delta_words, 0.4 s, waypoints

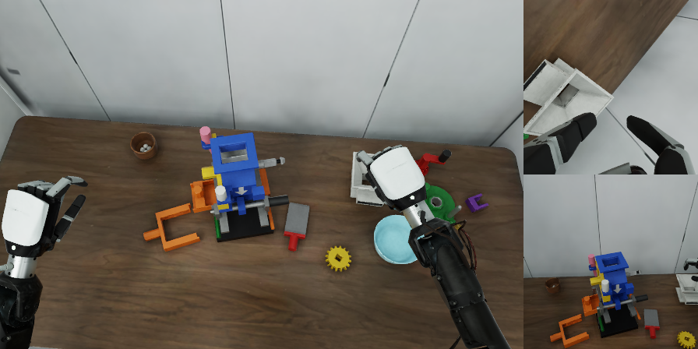R 227 838 426, -12 78 61, -58 -55 60, 29, tips -4 132 181, -6 178 177, -16 123 108, -30 128 112, -51 130 118. L -350 757 334, 51 59 62, 31 -80 52, 20, tips 45 142 167, 43 179 163, 39 129 100, 54 131 101, 76 130 103. Camera 1005, 0 90 44, 100 0 0

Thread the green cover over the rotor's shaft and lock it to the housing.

R right 113 down 48 away 3 tipnear 13 cw 5 tipright 23 open 7i500500500m500500500 L right 0 open 5t500500500i500499500
